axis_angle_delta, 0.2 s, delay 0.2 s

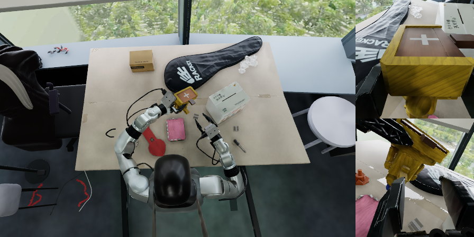R 301 -133 179, 85 53 0, 51 -83 24, 39. L 392 -48 199, 53 -78 -33, -83 -56 0, 62. Camera 3 -15 1039, 33 -2 -94, -6 -100 0

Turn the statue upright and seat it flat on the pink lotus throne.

right position: 0.0 0.7 -0.8; rotation: -0.87 -0.48 0.05 19.7; gripper: 4.0
left position: 0.9 1.6 -0.5; rotation: -0.46 0.87 0.14 18.9; gripper: 2.1
